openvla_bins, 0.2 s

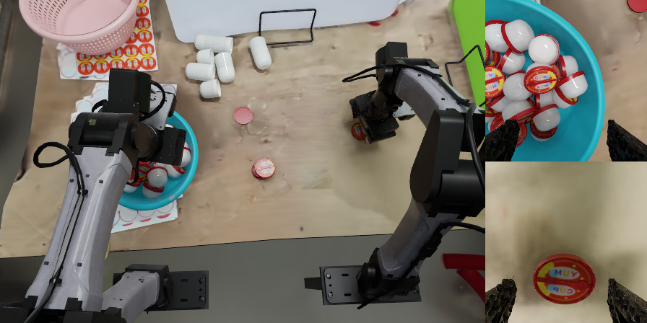R 304 -85 868, 0 31 95, 32 90 -29, 72. L -163 -33 698, 6 1 100, 99 16 -6, 71. Camera 815, -1 -33 -94

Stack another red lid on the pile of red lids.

128 132 133 123 128 128 197 128 129 128 128 128 128 194
